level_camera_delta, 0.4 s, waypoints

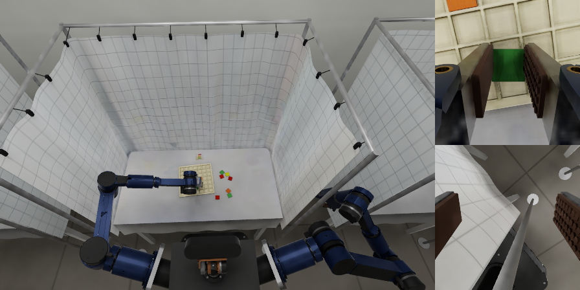R 481 1034 371, -2 96 28, 77 20 -61, 63. L -129 1295 555, 1 97 23, 100 1 -5, 22. Camera 1337, 0 83 55, 100 0 0

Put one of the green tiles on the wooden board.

R500500500500500500501 L469498500502481499489
